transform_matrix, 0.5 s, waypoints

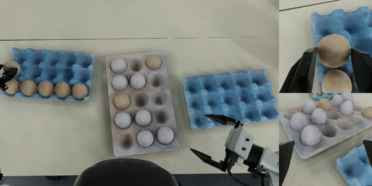R 199 -149 96, 45 85 -28, 89 -45 9, 82. L 372 350 72, 71 -18 -68, -23 -97 1, 37. Camera 65 -3 725, 35 0 -94, 1 -100 0
right matrix: 0.045 0.890 0.454 0.199 0.290 -0.447 0.846 -0.149 0.956 0.093 -0.278 0.096; gripper: 0.082
left matrix: 0.666 -0.233 0.709 0.372 -0.151 -0.972 -0.178 0.350 0.730 0.012 -0.683 0.072; gripper: 0.037

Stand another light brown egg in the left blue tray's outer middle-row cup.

right matrix: 0.045 0.889 0.455 0.199 0.290 -0.448 0.846 -0.149 0.956 0.093 -0.278 0.096
left matrix: 0.662 -0.226 0.715 0.374 -0.142 -0.974 -0.176 0.349 0.736 0.015 -0.676 0.046; gripper: 0.026
